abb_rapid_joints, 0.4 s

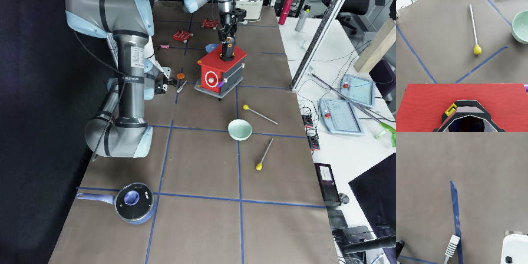R joints -5 -90 120 -48 70 178, 158 -140 86, 25 46 -85, -97 7 -24, 87. L joints -39 -153 -98 -73 -109 -30, 506 -35 335, 20 -15 -97, -60 -80 0, 66. Camera 404 -1125 1024, -3 57 -82, 100 7 1
T_ROB_R: MoveAbsJ [-5.5,-89.9,119.9,-48.3,69.7,178.4], vmax, fine, tool0;
T_ROB_R: g_MoveTo 87.4;
T_ROB_L: MoveAbsJ [-38.7,-152.5,-97.6,-73.5,-109.1,-30.0], vmax, fine, tool0;
T_ROB_L: g_MoveTo 66.1;

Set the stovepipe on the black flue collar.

T_ROB_L: MoveAbsJ [-38.4,-152.0,-97.2,-74.5,-108.8,-30.2], vmax, fine, tool0;
T_ROB_L: g_MoveTo 25.7;
